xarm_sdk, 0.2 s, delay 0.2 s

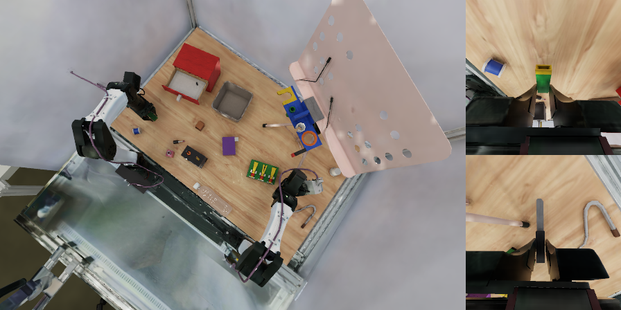R 359 -332 62, 50 -38 -78, -65 -76 -5, 19. L 224 408 57, 3 1 -100, 100 -7 3, 25. Camera 170 -107 1087, 13 8 -99, 60 -80 1
right.set_servo_cartesian([358.9, -332.3, 62.4, -176.0, -38.7, -43.1])
right.set_gripper_position(176)
left.set_servo_cartesian([223.9, 408.4, 56.6, 178.5, -0.4, 86.2])
left.set_gripper_position(232)

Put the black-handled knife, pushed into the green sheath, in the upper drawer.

right.set_servo_cartesian([320.4, -288.6, 104.2, -160.0, -31.4, -49.3])
right.set_gripper_position(0)
left.set_servo_cartesian([224.4, 411.9, 97.4, 173.3, -2.3, 75.0])
left.set_gripper_position(0)
